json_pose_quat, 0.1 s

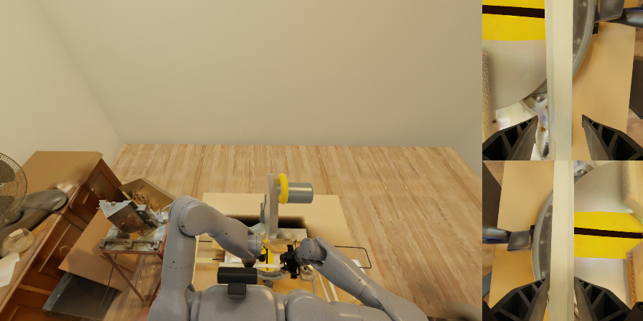R 214 -189 144, 0 43 -90, 100 0 0, 18. L 214 -27 145, -1 0 -100, -100 0 1, 35. Camera -80 -26 1239, 66 4 -75, 3 -100 -2
{"right": {"position": [0.214, -0.189, 0.144], "rotation": [0.153, -0.690, -0.690, -0.155], "gripper": 0.018}, "left": {"position": [0.214, -0.027, 0.145], "rotation": [0.002, 0.706, -0.709, -0.002], "gripper": 0.035}}

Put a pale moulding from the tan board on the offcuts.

{"right": {"position": [0.214, -0.190, 0.144], "gripper": 0.000}, "left": {"position": [0.215, -0.026, 0.141], "rotation": [0.001, 0.705, -0.709, 0.000], "gripper": 0.036}}
